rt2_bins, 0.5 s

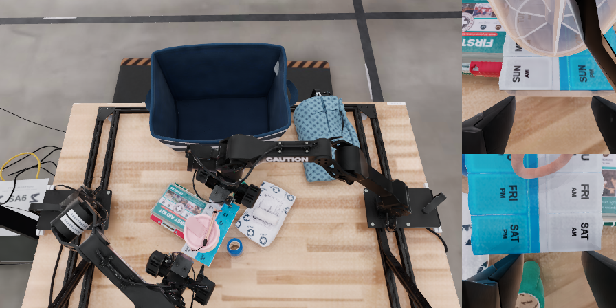R 16 37 100, -17 17 -97, 47 88 7, 44. L -169 127 89, 61 -29 -74, -46 -89 -4, 58. Camera -286 7 1015, 43 1 -90, 0 -100 -1

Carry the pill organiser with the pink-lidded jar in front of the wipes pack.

0 128 128 137 128 128 128 114 128 128 137 128 128 128 70
